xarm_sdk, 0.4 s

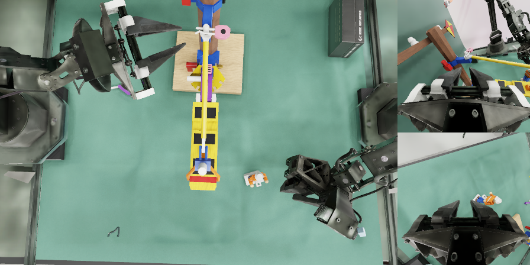R -163 -178 63, -29 51 -81, 47 81 35, 33. L 88 62 307, 36 -93 -12, -88 -29 -39, 21. Camera -154 8 795, 17 3 -98, 1 -100 -3
right.set_servo_cartesian([-163.5, -177.5, 62.7, 156.9, -28.1, 161.4])
right.set_gripper_position(381)
left.set_servo_cartesian([88.4, 62.5, 307.2, -107.7, -66.0, -142.6])
left.set_gripper_position(239)

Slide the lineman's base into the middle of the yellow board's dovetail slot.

right.set_servo_cartesian([-149.1, -176.1, 56.0, 160.1, -40.3, 148.8])
right.set_gripper_position(376)
left.set_servo_cartesian([88.4, 62.4, 307.1, -107.9, -66.1, -142.4])
left.set_gripper_position(246)
